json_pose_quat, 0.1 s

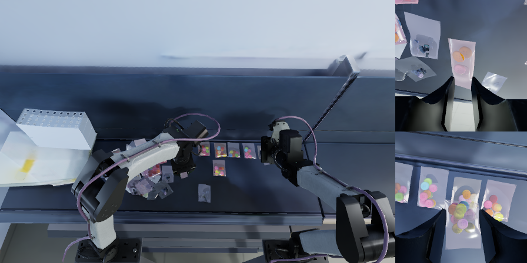R 353 -256 64, 75 10 -65, 13 -99 1, 45. L 260 73 66, 20 3 -98, 24 -97 2, 23. Camera -83 35 898, 53 -1 -85, 1 -100 2
{"right": {"position": [0.353, -0.256, 0.064], "rotation": [0.024, -0.906, -0.061, -0.418], "gripper": 0.045}, "left": {"position": [0.260, 0.073, 0.066], "rotation": [0.005, -0.987, -0.123, -0.101], "gripper": 0.023}}

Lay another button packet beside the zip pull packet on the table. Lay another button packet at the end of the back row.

{"right": {"position": [0.370, -0.289, 0.078], "rotation": [0.027, -0.889, -0.060, -0.453], "gripper": 0.042}, "left": {"position": [0.268, 0.043, 0.067], "rotation": [0.011, -0.991, -0.075, -0.112], "gripper": 0.020}}
